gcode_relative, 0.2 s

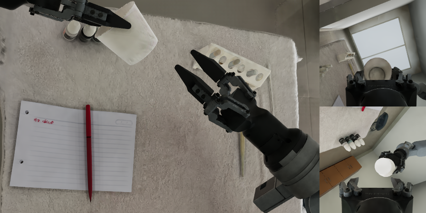R 452 -217 191, 59 78 -19, -53 56 63, 81. L 484 -112 190, -8 -100 -4, -32 -1 95, 69. Camera 281 24 700, 18 -37 -91, 9 -92 39

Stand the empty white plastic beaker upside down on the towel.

T1 G91 G1 X-2.1 Y8.5 Z4.5 A3.3 B-2.1 C0.8 S81.6
T2 G91 G1 X2.1 Y-2.9 Z3.8 A-1.9 B3.4 C-0.2 S58.2
